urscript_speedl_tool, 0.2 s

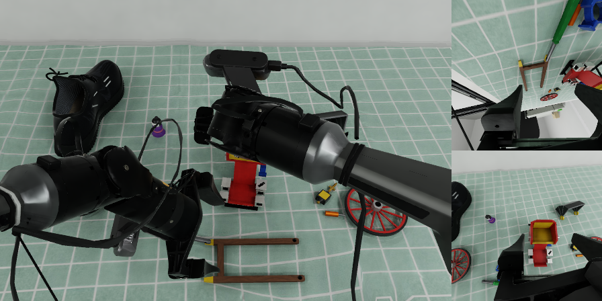R 37 428 392, 9 77 64, 99 0 -14, 100. L -18 495 242, 52 85 12, 6 -18 98, 95. Camera 577, 0 77 63, 100 -1 0

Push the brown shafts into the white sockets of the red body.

speedl(in_tool([0.000, 0.000, 0.000, 0.00, 0.00, 0.00]), a=5) # right
rq_move(0) # right
speedl(in_tool([-0.009, -0.004, 0.025, 0.08, -0.01, -0.15]), a=5) # left
rq_move(25) # left
